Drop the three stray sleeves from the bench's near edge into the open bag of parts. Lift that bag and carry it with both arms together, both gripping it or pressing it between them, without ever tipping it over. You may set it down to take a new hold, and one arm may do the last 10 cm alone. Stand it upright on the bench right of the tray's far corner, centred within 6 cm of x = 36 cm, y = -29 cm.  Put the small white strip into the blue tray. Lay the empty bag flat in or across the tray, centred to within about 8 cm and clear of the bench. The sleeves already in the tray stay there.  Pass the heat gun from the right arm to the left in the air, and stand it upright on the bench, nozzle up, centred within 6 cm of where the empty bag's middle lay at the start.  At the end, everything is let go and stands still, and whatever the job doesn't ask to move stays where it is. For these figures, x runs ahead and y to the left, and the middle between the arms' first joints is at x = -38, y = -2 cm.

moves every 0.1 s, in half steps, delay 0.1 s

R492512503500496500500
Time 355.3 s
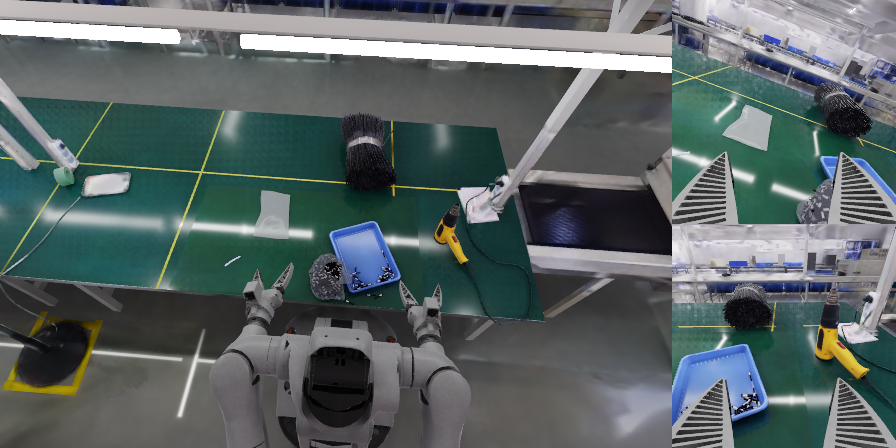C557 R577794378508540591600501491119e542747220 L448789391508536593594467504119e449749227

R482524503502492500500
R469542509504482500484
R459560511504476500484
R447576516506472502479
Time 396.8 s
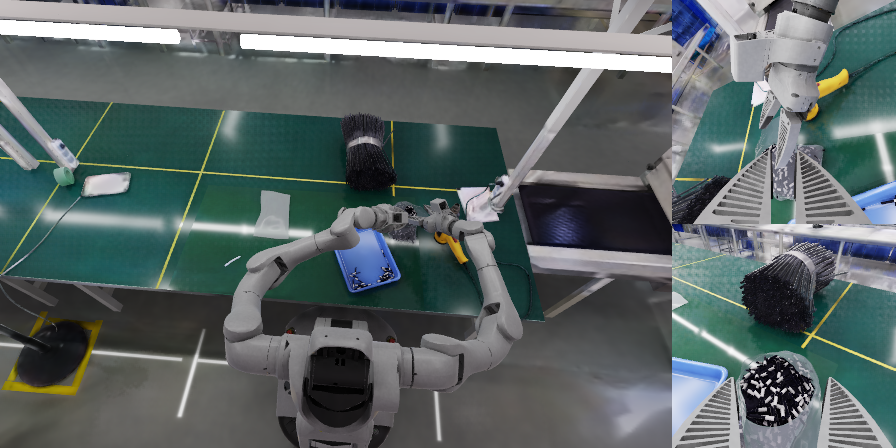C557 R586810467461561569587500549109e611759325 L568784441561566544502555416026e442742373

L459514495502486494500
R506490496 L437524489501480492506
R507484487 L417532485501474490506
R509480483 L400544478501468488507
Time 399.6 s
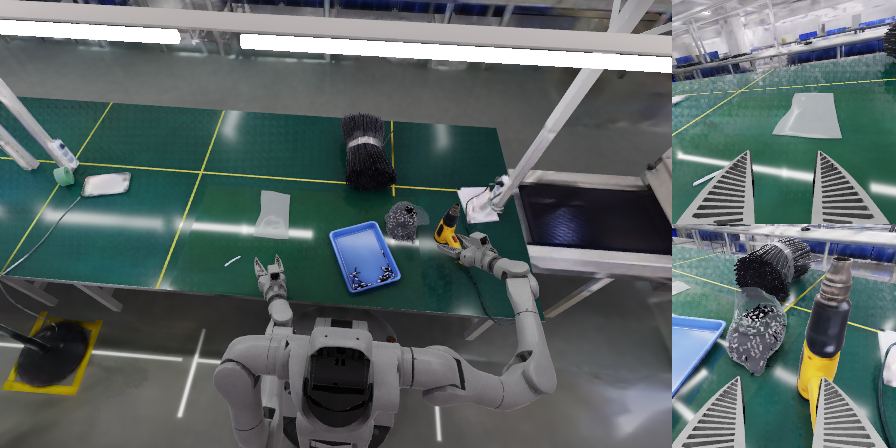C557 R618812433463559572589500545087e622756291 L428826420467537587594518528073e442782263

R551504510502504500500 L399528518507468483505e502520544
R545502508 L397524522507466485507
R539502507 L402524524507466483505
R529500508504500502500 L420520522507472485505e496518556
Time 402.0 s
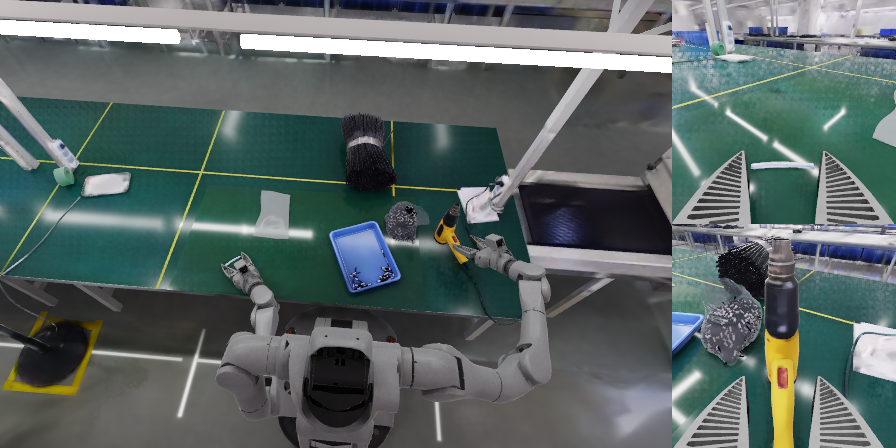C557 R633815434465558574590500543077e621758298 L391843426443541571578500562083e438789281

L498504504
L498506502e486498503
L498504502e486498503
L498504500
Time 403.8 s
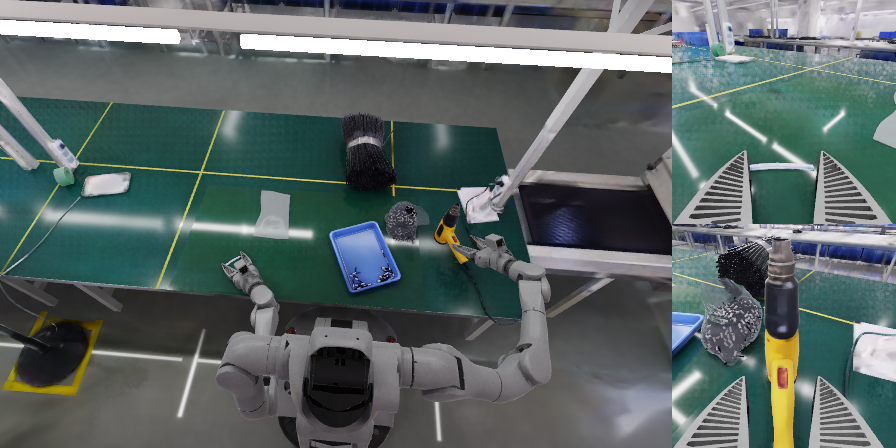C557 R633815434465558574590500543077e621758298 L391843427443540572578500562076e436788282

L500502498500500500488
L502502498498500500493
L502502500498500500493
L502488498500500500493
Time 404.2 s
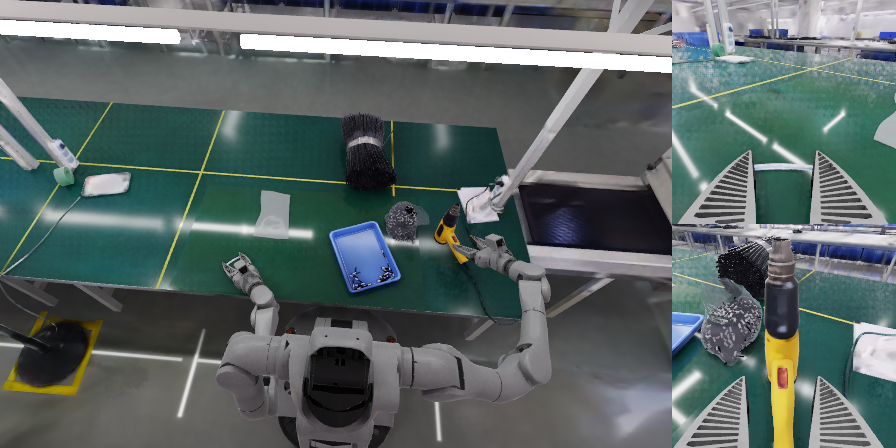C557 R633815434465558574590500543077e621758298 L391843427443540572578500562068e436788282

L504472496
L504446496
L504430496
L504452498
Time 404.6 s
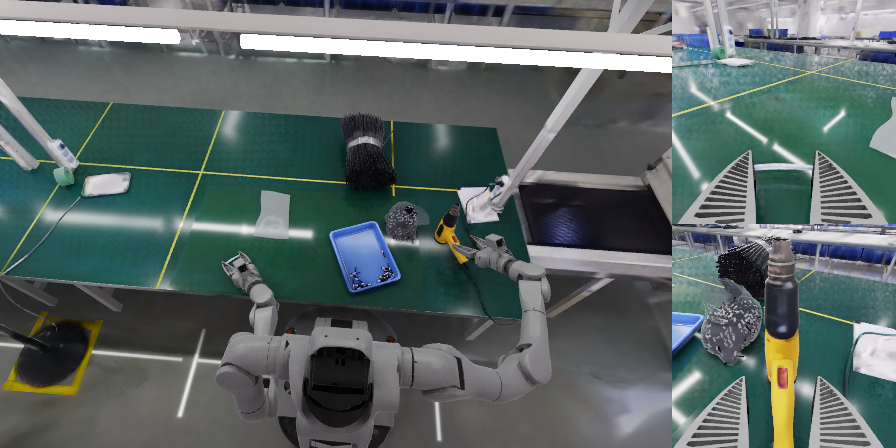C557 R633815434465558574590500543077e621758298 L391836426443540572578500562068e436788280

L502482500
L500496500
L500496500
L500496500
L500494500
L500494500
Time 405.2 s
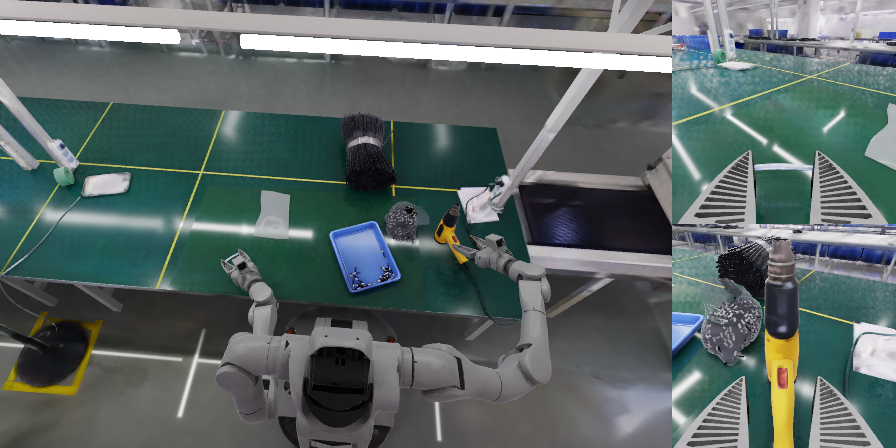C557 R633815434465558574590500543077e621758298 L392833425443540572578500562068e436788279

hold
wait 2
L510500501498502500490
L522498502498504500490
L530498504500506500490
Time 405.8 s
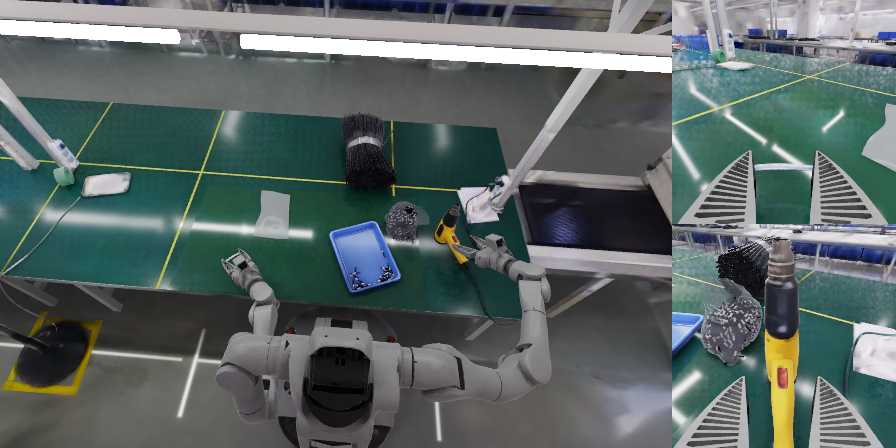C557 R633815434465558574590500543077e621758298 L394832426444541572579500562068e437788279

L530498504500506500490
L553494506498510500490
L575492508496514500490
L591494509496518500490
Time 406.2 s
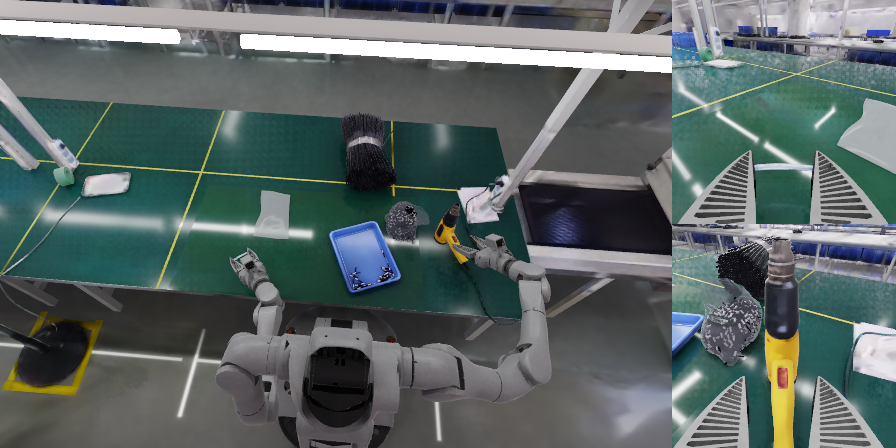C557 R633815434465558574590500543077e621758298 L404832427449542575582500557068e437788278

L599494508496518500490
L603494510496520500490
L603494510496520502490
L601492510496520502490
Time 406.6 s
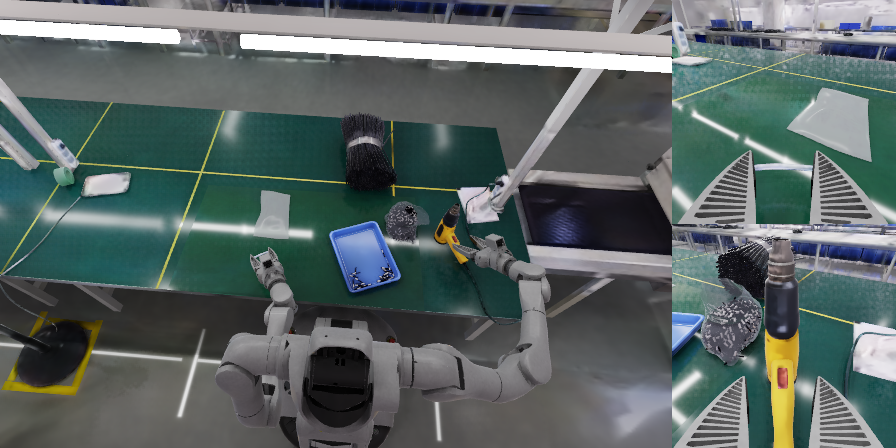C557 R633815434465558574590500543077e621758298 L426831429460545580590500545068e439788278

L601494510496518500490
L601490512496518500490
L603488514498520500490
L604488516498520500490
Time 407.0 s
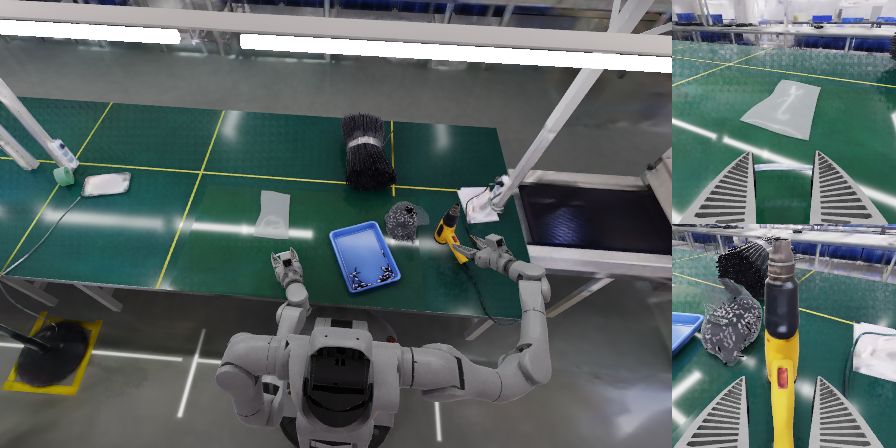C557 R633815434465558574590500543077e621758298 L449831430472548583595501531068e441789281

L604490516498520500490
L606490518498520500490
L606494516496520502490
L608492515496520500490
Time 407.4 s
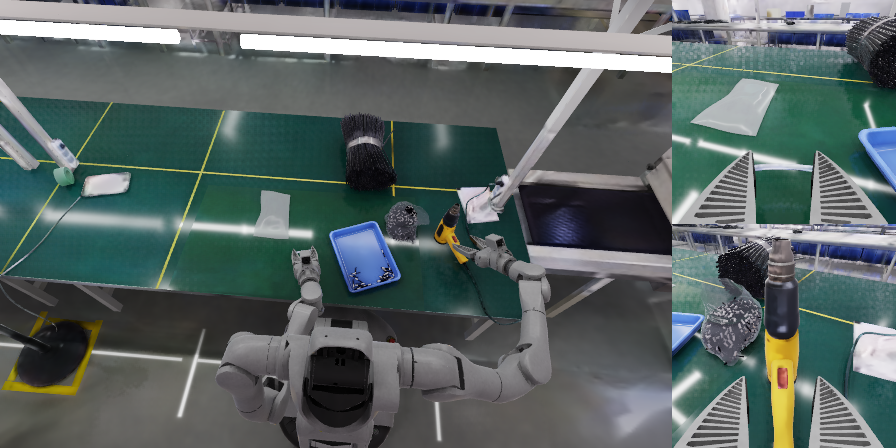C557 R633815434465558574590500543077e621758298 L471830432484550585598501517068e444790286

L606492518498518500490
L606492518498518500490
L606492518496520500490
L608490517496520500490
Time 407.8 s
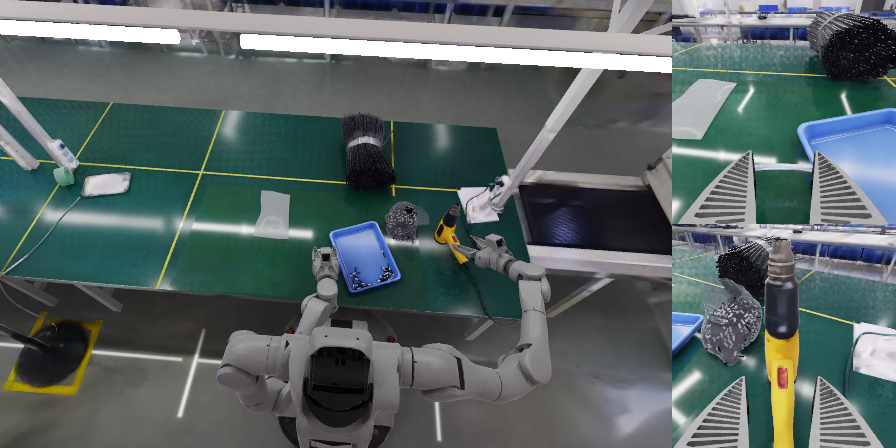C557 R633815434465558574590500543077e621758298 L494829434496553585600501504068e449791294

L610490517498520500490
L606492518498520498490
L598494518496522498490
L580508518498516498504
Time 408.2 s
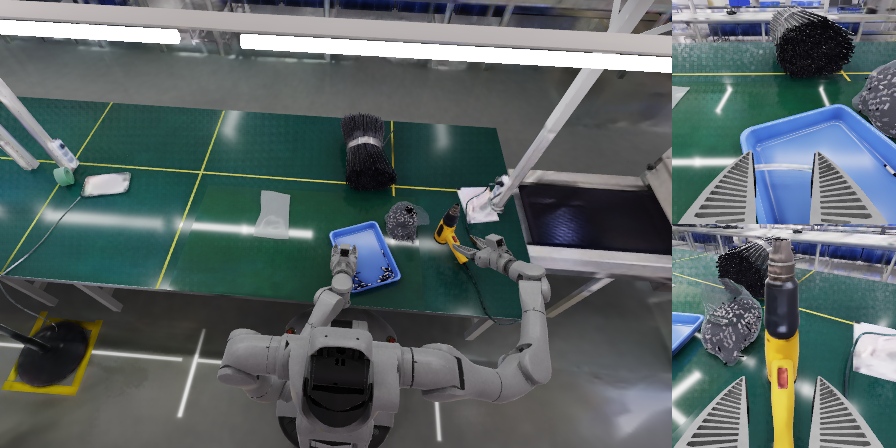C557 R633815434465558574590500543077e621758298 L515828436509555583599500489068e454790303

L560520519500508500500
L536534523500504500490
L516542529e491496535
L504540526e484498531
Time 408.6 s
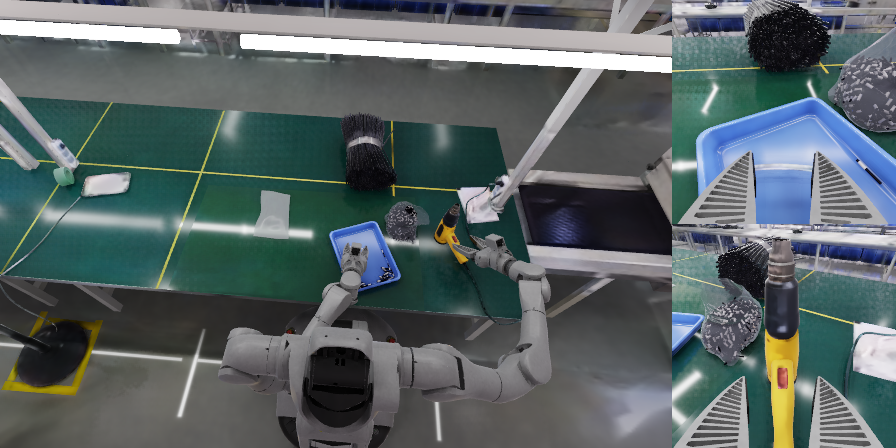C557 R633815434465558574590500543077e621758298 L526835439514557581599500483068e456789309

L498532522504498500504
L499514514
L501502508502500500490
L500496506
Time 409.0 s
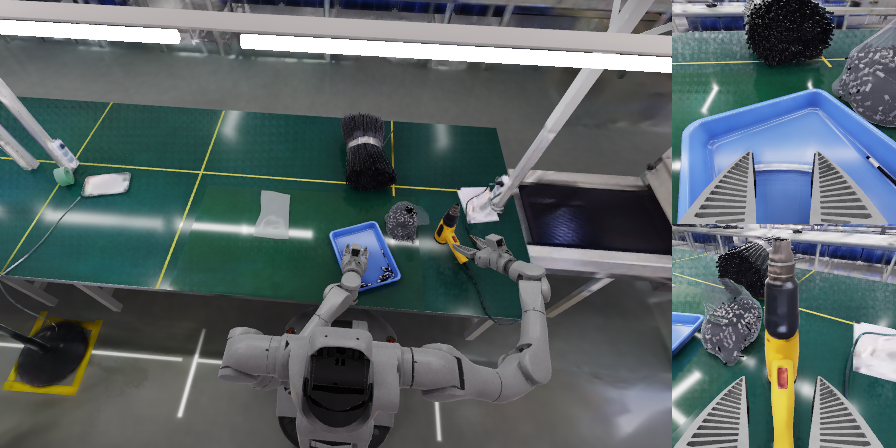C557 R633815434465558574590500543077e621758298 L526840442514556582599500484068e455789313

L500496506500500500504
L500498504
L500500504500500500490
hold
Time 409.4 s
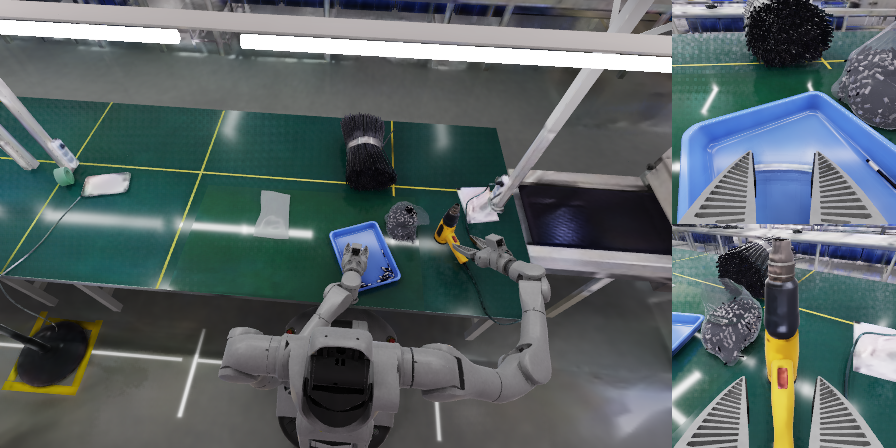C557 R633815434465558574590500543077e621758298 L526840442514556582599500483067e455789313

L498498502500500500504
hold
L500498500500500500490
hold
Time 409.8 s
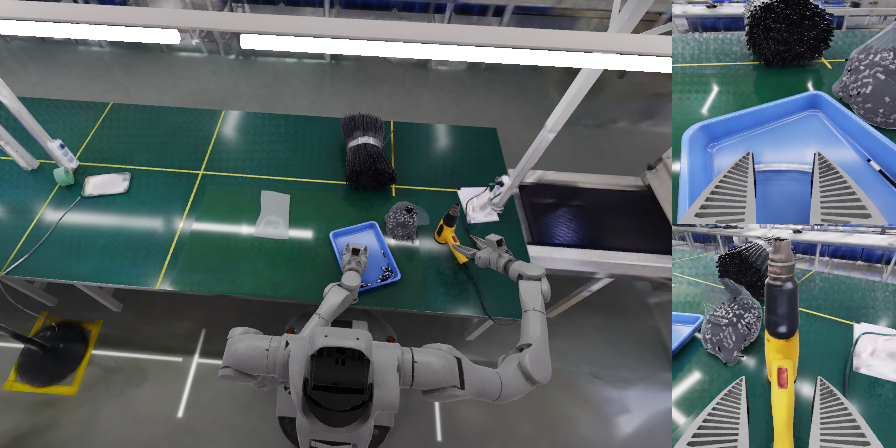C557 R633815434465558574590500543077e621758298 L526840442514556582599500484067e455789313

L500500500500500500504
L500500500500500500524
L500498500500500500523
L500498500500500500515
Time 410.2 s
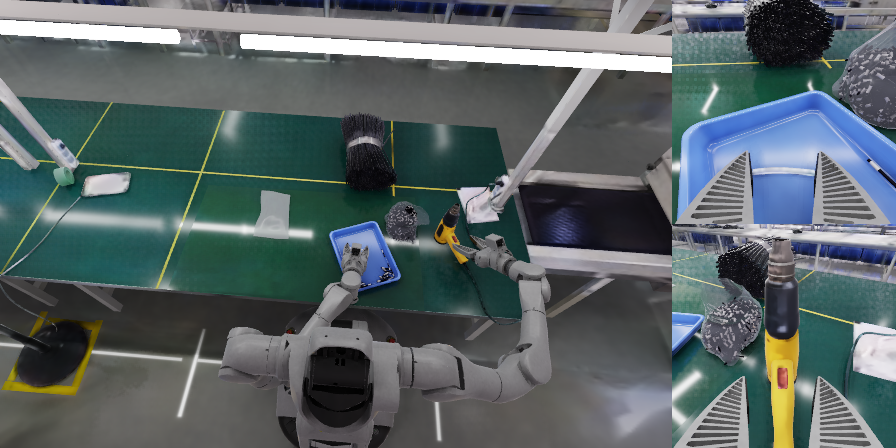C557 R633815434465557574590500543077e621758298 L526840442514556582599500484081e455789313

hold
L498480498
L496460496e490500503
L480440504500498498500e486500505
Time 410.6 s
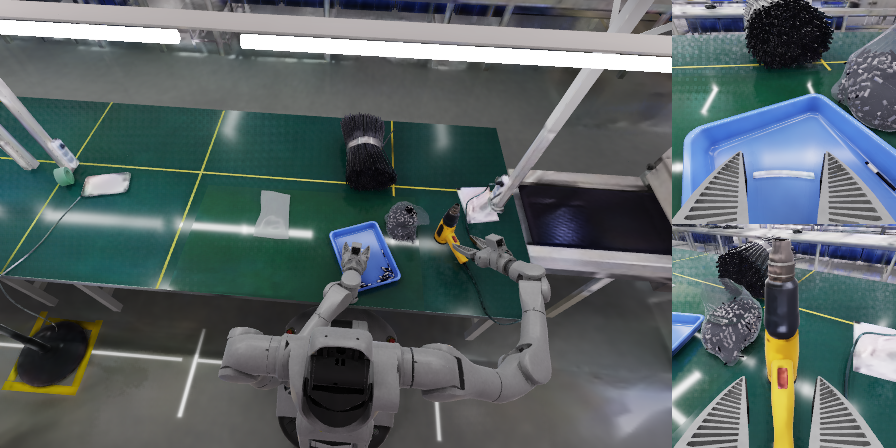C557 R633815434465557574590500543077e621758298 L526837442514556582599500483089e455789313

L467430515500498496500
L449452536498484480505
L442482551495474464505
L437494561494470456506
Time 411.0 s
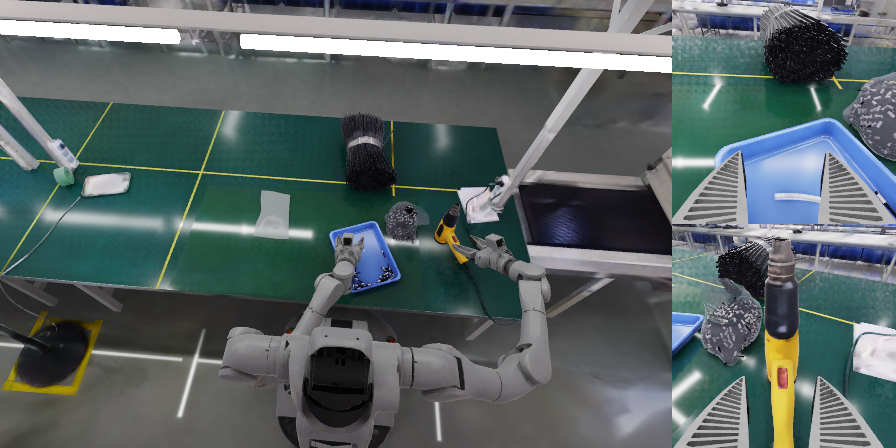C557 R633815434465557574590500543077e621758298 L517827447513556582599490491092e454789314

L433498568492470456500
L432496572493470458506e500494526
L436490575495470458505e493492537
L420492581495468460506
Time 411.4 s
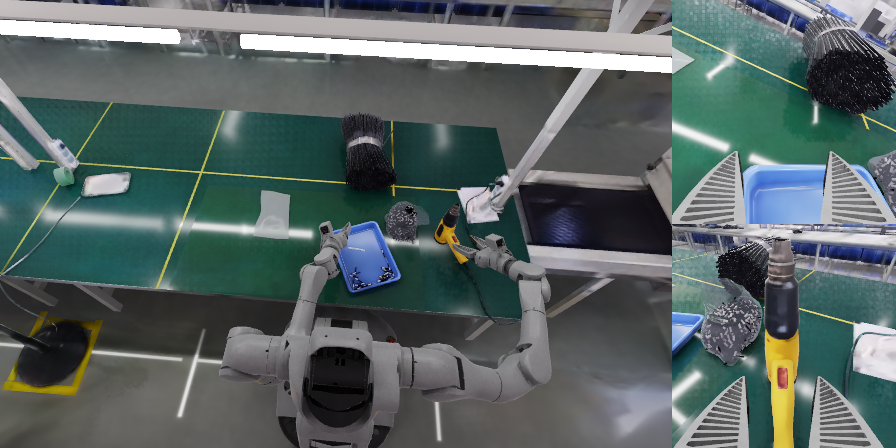C557 R633815434465557574590500543077e621758298 L503827461513557581591460513099e455788316

L420494579495468458505
L430490578495470458506
L432490580495470458505e485482557
L434488582494470456506e473480564
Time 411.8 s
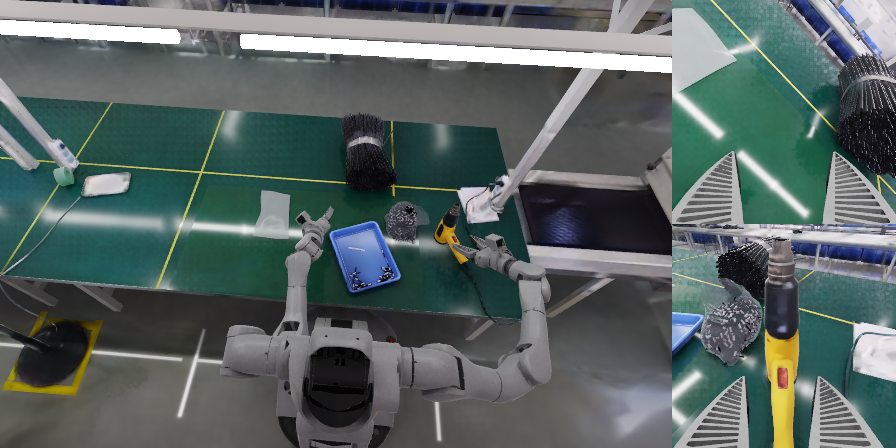C557 R633815434465557574590500543077e621758298 L487827476512558581569437534106e456786325

L410494581495466460505
L414492581495468460506
L426490580495470458500
L430486580495470460506e470458575
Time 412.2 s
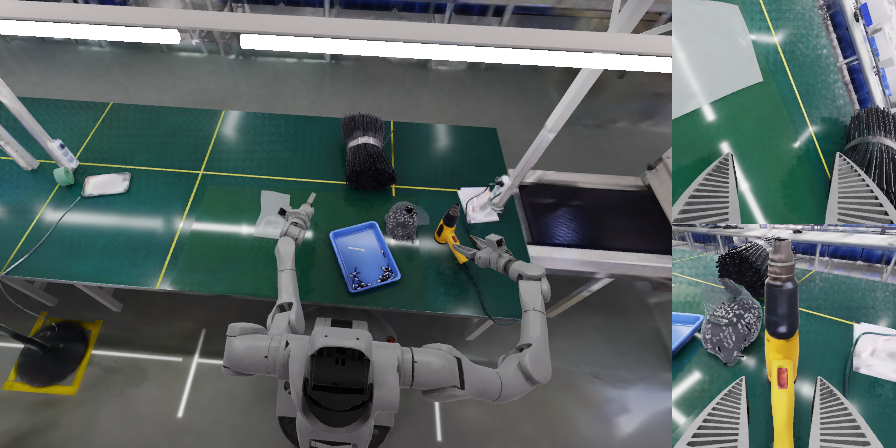C557 R633815434465557574590500543077e621758298 L470828491511558581538422551112e452781337

L432486578495470462500e462452575
L427494562494474472500
L446492548496482478500
L469492533499488486500
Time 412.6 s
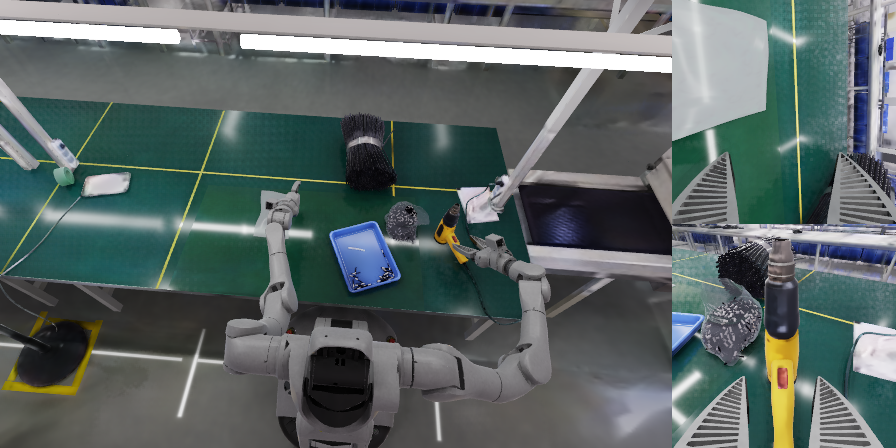C557 R633815434465557574590500543077e621758298 L458827504511559580508419558117e447773349

L478494520499492492500
L485498515497494492500
L481500514498494494500
L487498509
